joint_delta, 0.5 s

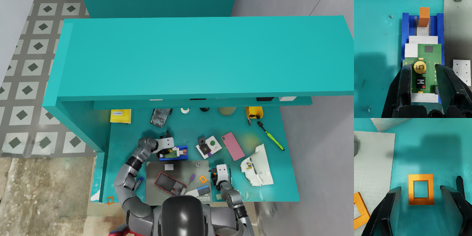R joints 12 -30 6 -24 39 50 -12, 205 -194 12, 59 8 -80, 11 -99 -2, 43. L joints -54 36 -44 22 -6 25 -64, 314 45 76, 3 -57 -82, -100 -4 -1, 25. Camera 9 27 1188, 39 -2 -92, -3 -100 1

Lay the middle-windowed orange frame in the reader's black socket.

R499502502505501510497477 L500500500500500500500499
